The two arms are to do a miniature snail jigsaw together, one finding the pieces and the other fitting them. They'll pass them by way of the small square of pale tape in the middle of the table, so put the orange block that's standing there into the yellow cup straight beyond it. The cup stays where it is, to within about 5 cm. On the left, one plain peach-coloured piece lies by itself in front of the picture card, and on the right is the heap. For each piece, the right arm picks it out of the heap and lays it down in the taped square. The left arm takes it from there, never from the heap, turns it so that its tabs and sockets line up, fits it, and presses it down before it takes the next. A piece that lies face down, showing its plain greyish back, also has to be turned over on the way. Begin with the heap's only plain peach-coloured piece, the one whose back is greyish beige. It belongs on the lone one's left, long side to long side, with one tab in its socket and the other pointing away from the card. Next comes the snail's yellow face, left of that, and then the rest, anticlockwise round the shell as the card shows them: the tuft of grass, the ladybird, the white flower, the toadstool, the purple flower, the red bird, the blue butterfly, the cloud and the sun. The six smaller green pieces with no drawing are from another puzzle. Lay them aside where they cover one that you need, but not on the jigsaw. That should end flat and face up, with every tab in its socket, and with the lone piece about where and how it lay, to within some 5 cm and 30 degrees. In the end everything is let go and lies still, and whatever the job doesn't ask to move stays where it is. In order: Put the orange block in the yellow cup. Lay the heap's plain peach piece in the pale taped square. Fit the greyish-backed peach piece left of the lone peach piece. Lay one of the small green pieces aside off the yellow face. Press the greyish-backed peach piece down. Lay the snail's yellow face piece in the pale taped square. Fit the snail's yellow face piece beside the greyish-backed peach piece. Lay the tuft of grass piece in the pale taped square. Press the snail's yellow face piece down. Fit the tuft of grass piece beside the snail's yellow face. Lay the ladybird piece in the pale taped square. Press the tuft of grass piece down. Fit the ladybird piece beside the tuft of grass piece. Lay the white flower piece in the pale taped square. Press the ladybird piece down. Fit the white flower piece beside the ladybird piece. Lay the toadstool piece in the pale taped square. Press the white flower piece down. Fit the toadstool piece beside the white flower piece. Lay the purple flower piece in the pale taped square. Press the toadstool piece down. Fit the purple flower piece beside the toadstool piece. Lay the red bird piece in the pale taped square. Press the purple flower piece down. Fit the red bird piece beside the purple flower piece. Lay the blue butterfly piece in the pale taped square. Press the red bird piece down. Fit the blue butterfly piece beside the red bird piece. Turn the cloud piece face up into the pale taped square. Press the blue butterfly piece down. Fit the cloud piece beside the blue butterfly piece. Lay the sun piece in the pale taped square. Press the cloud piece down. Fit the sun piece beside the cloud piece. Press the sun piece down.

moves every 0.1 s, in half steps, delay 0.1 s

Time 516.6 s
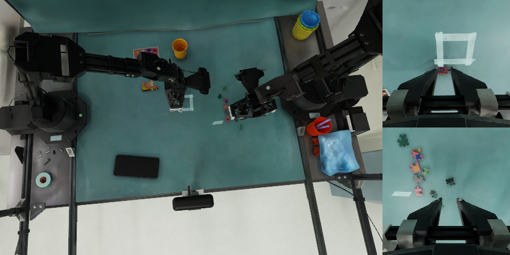C577 R554708307500600500599500517025 L487712328500600500506500400023

L404486577500498500500
L423496558500494498500
L445502544500492498500
L470508522
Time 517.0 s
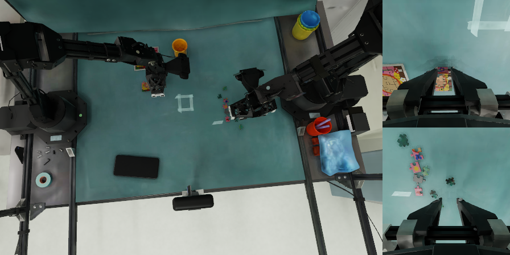C577 R554708307500600500599500517025 L472712340499600500508500400023

L489510511
L500504504
hold
hold
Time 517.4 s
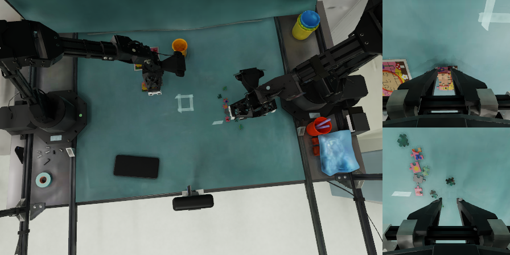C577 R554708307500600500599500517025 L469714342500600500509500400023

hold
hold
hold
hold
L498498504
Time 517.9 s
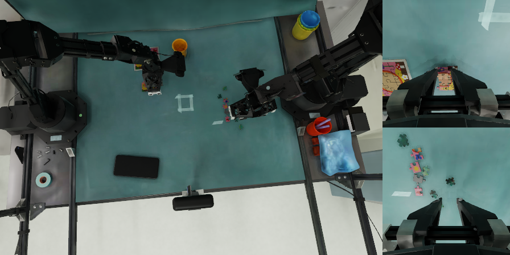C577 R554708307500600500599500517025 L469714342500600500509500400023

hold
hold
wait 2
R480500500 L500500498
R458502497 L498502496
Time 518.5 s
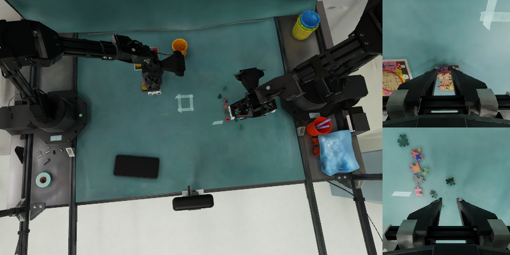C577 R554709307500600500599500517025 L469714342500600500509500400023

R432502493
R416500496
R424502498
R438502497
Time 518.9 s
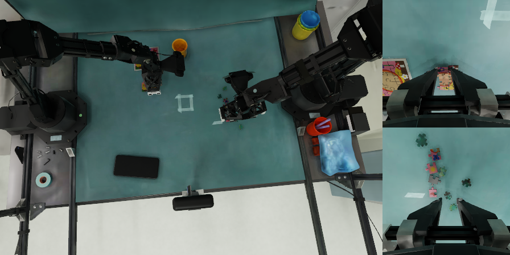C577 R545710305501600500598499517025 L469714342500600500509500400023

R460506499
R472508500
R482504503
R484496503
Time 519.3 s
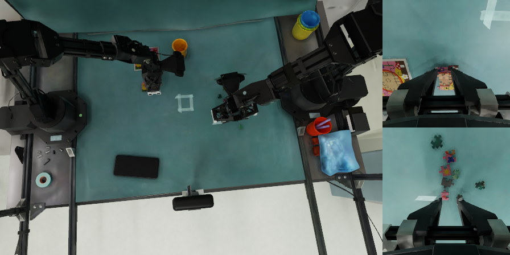C577 R540712305502600500598498517025 L469714342500600500509500400023

R486494503
R488494503
R486492501
R488494501
R488494501
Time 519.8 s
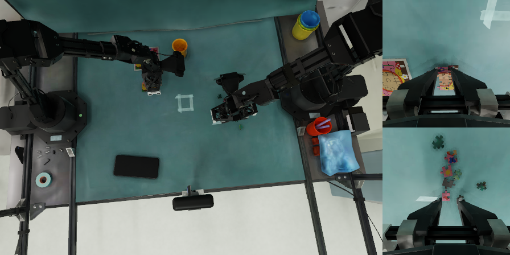C577 R539712305501600500599499517025 L469714342500600500509500400023

R494496502
R496498500
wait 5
R496506500500502504500
R492512497497502508500 L502500500
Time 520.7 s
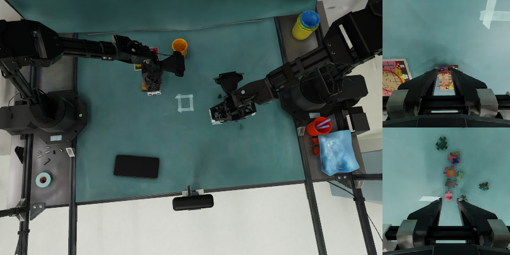C577 R538712305500600499599500517025 L469714342500600500509500400023

R496514498
R506516500500502498500
R514518503502502494500
R516518505503500492500
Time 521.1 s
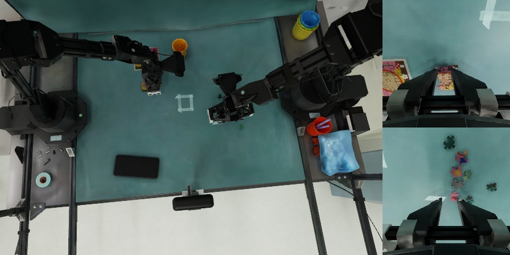C577 R536713304496600498599504517025 L469714342500600500509500400023

R514514503502500494500
R514512503
R514514503502500494500
R516518503503500492500
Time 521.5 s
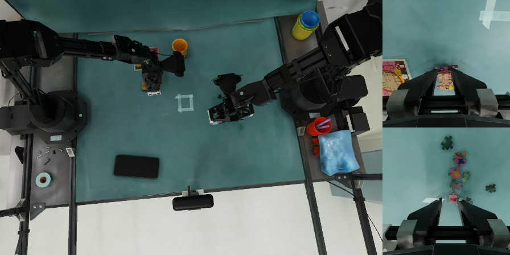C577 R536714305498600499599502517025 L469714342500600500509500400023

R514514503502500494500
R512510503
R510506503
R510506501
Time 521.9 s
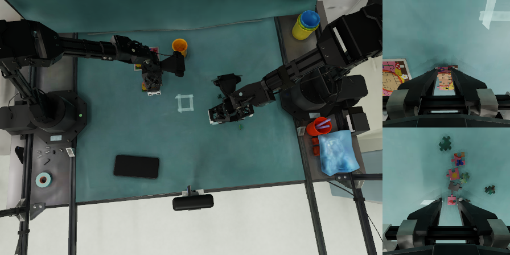C577 R537715305499600500599501517025 L469714342500600500509500400023

R510506501
R510508503
R510506501
R508504501
R504502498
R504502500
R506502500
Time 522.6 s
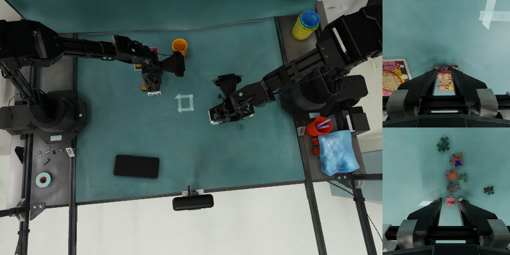C577 R538716305500600500599500516025 L469714342500600500509500400023

R506502500
R504502500
hold
R504502500
R504502500
R504502500
R504502500
R504502500500500498485
R504502500500500498485
R504502500500500500492
hold
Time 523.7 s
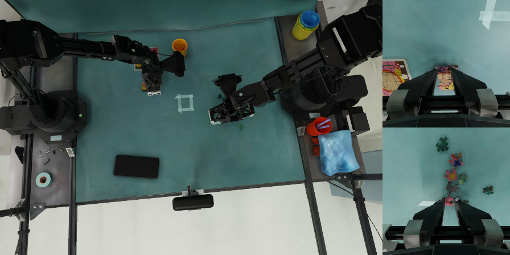C577 R538716305500600500599500516014 L469714342500600500509500400023

hold
R504502500
R498494498498500502507 L500502500500500500514
R494486498498500504500 L500500500500500500505
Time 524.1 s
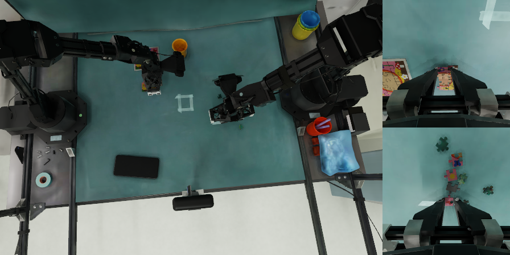C577 R538716305500600500599500516014 L469714342500600500509500400025

R490476497497500508500
R486468495497500512500
R496462498497500508500
R506462502498500506500
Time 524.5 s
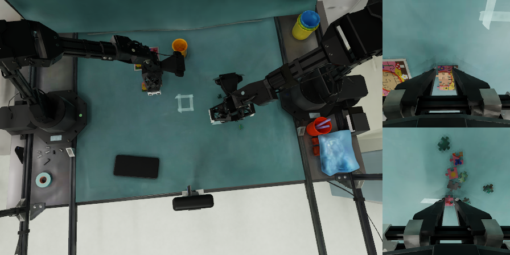C577 R537713305497600499599503516014 L469714342500600500509500400029

R506472502
R500482498
R498488500
R496490498
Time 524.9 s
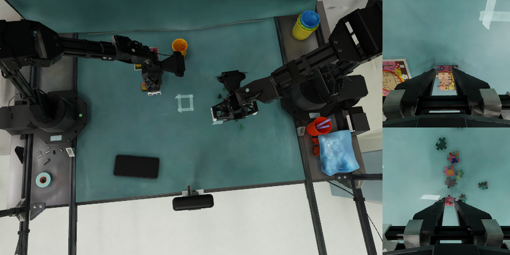C577 R539710305496600499599504516014 L469714342500600500509500400029

R496490500
R496490500
R496494500
R498496500
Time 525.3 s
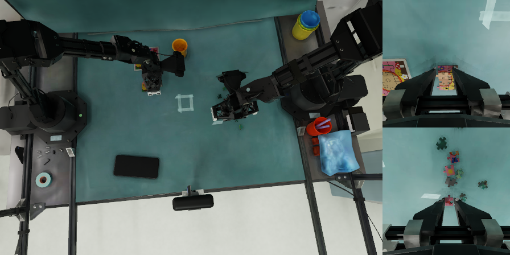C577 R539709305496600498599505516014 L469714342500600500509500400029

R496498500
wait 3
L502500500500500500478
L502500500500500500478
L502500500500500500489
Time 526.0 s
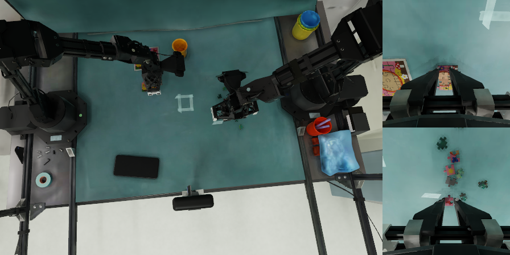C577 R538709305495600498599505516014 L469714342500600500509500400011

L502500500
L502500502
hold
L498506500
L494512498500500504500
L494514498
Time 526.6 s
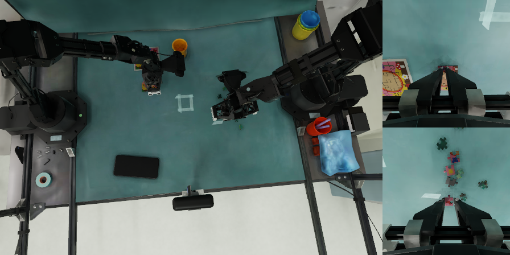C577 R538709305495600498599505516014 L469714342500600500509500400004

L496510500
L496508500
L494508498
L496508498
L496508498
L496508498
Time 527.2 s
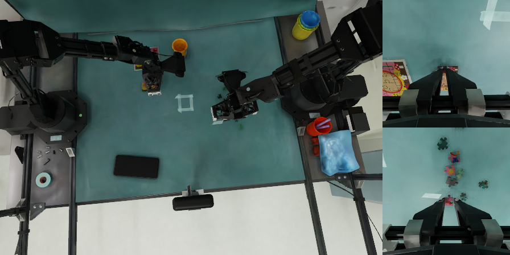C577 R538709305495600498599505516014 L469715342499600500509500400004

L496506500
L496506500
L496506498
L496508498
L496506498
L496506500
L496506500
L496506500
L498498500500498498500
L502492500
R490500505502480500500 L506482502502500494500
R475500510502462500500 L508474503503500492500
R459500517504440500500 L498472502503498490527
R450502522504426498500 L488472501503494488527
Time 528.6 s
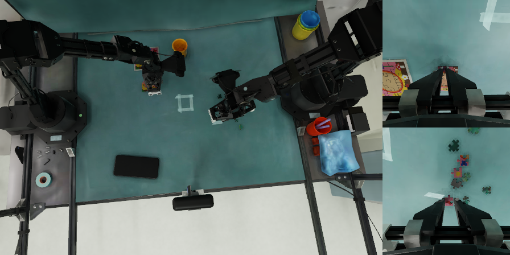C577 R534709306495600498592505538014 L469713342501600501510500400014

R444502526504418500500 L460476499505486484516
R442500528504414500500 L436480497506480480500
R440500526504414500500 L416480500508472475500
R440500524504414500500 L404482503508466471500
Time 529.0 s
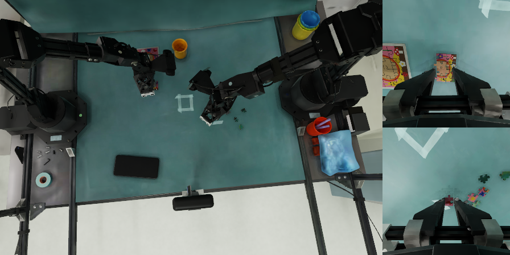C577 R526710310496600499563503577014 L462711341509600503517502401030

R440498524504414500500 L402484501508466471500
R436496525504412500500 L406488499506468474500
R438496525504412500500 L424494498504474480500
R438496523502414500500 L442496500503480486500
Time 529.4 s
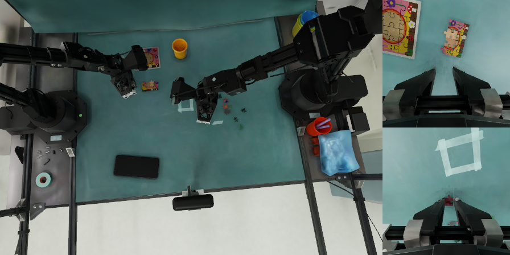C577 R515710314498600499510501599014 L447708341524597511535501406030

R440496522502414500500 L464500501503488492500
R438494523502414502500 L482502501500494496500
R444494522500424502500 L490502501
R450494518500434502500 L492502501
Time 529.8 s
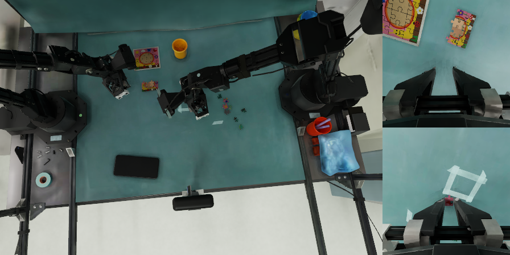C577 R505711319499600500454500589014 L442708340528595513541500409030

R459496515500454502500 L490504503
R463496511500468502500 L490502503
R475500508500484502500 L494502504
R486506503 L496502500
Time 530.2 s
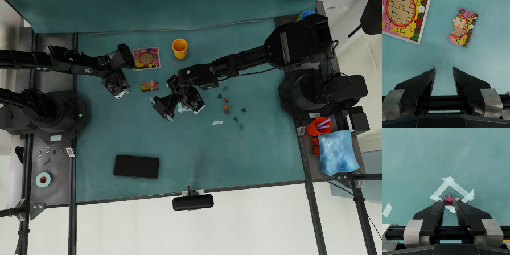C577 R499712321500600500431500572014 L441708341528595513542500409030

R490500501
R494498502
R494496500
R496498500500500500500
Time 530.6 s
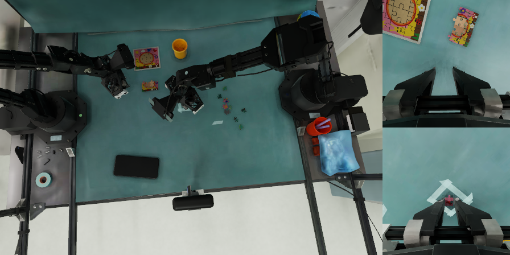C577 R498714322500600500430500571014 L441708341528595513542500409030

R498498498
R498496500
R498494498
R498498498
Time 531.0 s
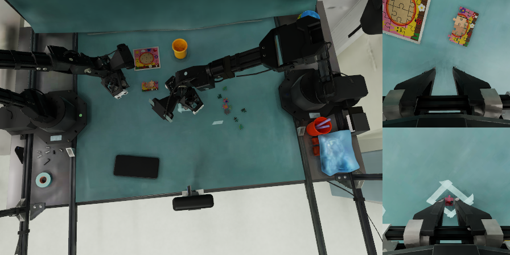C577 R498716322501600500429501571014 L441708341528595513542500409030

R498496500
R500496498
R500496498
R498494500
R498494498
R500496498
R500496498
R500496498
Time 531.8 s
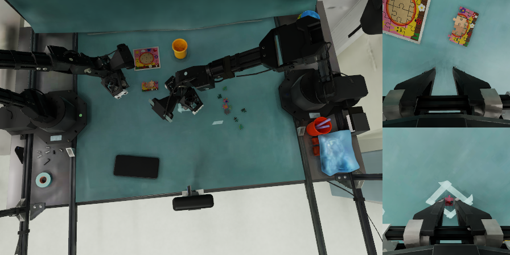C577 R498716322500600500429500571014 L441708341528595513542500409030

R502494500
R502494498
R502496498
R502496498
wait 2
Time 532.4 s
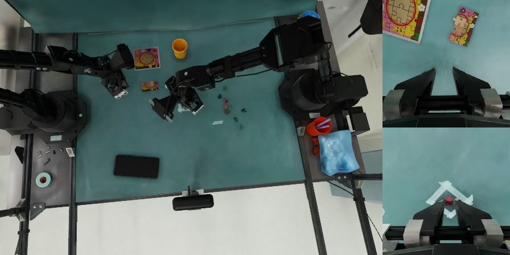C577 R498716322500600500430500571014 L441708341528595513542500409030

hold
R500496500500502498514
R498496500500500500507
hold
R494498500
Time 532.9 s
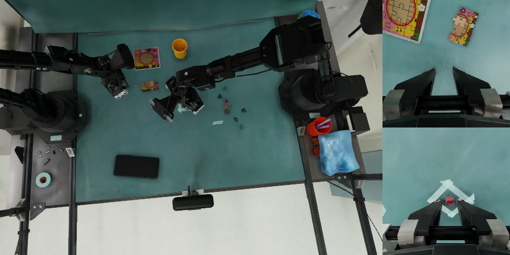C577 R498716322501600500430501571022 L441708341528595513542500409030

R496498500
R496496500
hold
R494490500
R490482499500500504500
R490474499500500506500
R488468499499500508500
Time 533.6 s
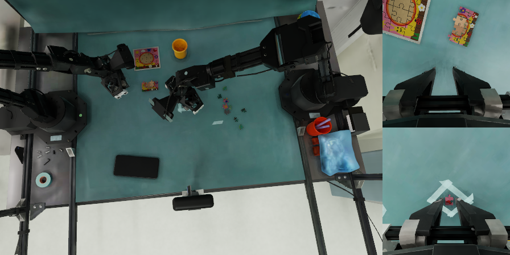C577 R498714322500600500430500571021 L441708341528595513542500409030

R498474498500506506500
R510480501500514502500
R534490503500534500509
R556498504498552498509
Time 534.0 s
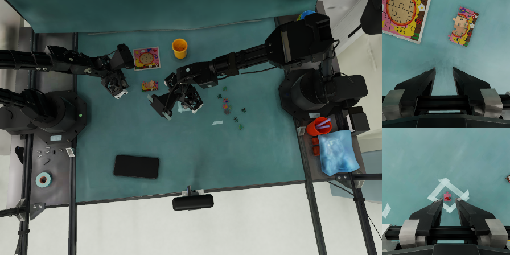C577 R498709322496600499437498577025 L441708341528595513542500409030

R574502506498570498505
R586504507498582496500
R590504509498586496500
R592504509498588496500
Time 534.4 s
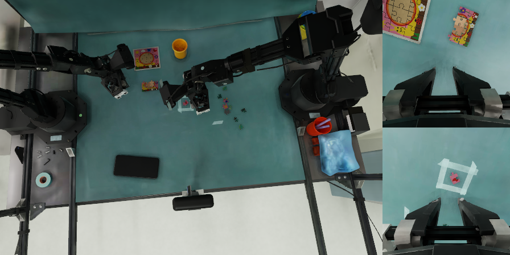C577 R509709322497600499474500597029 L441708341528595513542500409030

R594506509498588496500 L521488494502514504500
R596508509498588496500 L539476485501528508500
R594508509498588496500 L574472476505550512500
R596510507498588494500 L595478467505562516500
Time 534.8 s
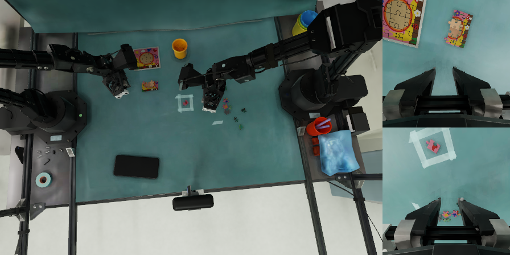C577 R524707323497600499531502595029 L444706340526596511533502406030

R598512509498588494500 L611484462505570518500
R598512507498588494500 L617486459504574520500
R588512509500578494500 L623490459504574520500
R580512508501568492500 L624492457504572520500
